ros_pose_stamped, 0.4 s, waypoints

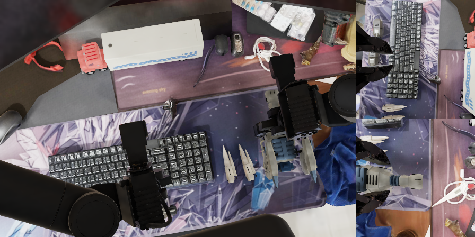R 308 -226 51, 1 0 -100, 0 -100 0, 63. L 241 91 124, 21 1 -98, 4 -100 0, 29. Camera 167 36 1088, 19 -3 -98, -17 -99 0
right_pose: {position: {x: 0.3078, y: -0.2263, z: 0.0506}, orientation: {x: -1.000, y: -0.001, z: -0.004, w: 0.002}}
right_gripper: {position: 0.0627}
left_pose: {position: {x: 0.2411, y: 0.0909, z: 0.1236}, orientation: {x: -0.994, y: -0.018, z: -0.104, w: 0.003}}
left_gripper: {position: 0.0288}

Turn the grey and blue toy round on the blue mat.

right_pose: {position: {x: 0.3020, y: -0.2266, z: 0.0435}, orientation: {x: -1.000, y: -0.001, z: -0.003, w: 0.003}}
right_gripper: {position: 0.0214}
left_pose: {position: {x: 0.2409, y: 0.0909, z: 0.1236}, orientation: {x: -0.994, y: -0.019, z: -0.105, w: 0.003}}
left_gripper: {position: 0.0290}
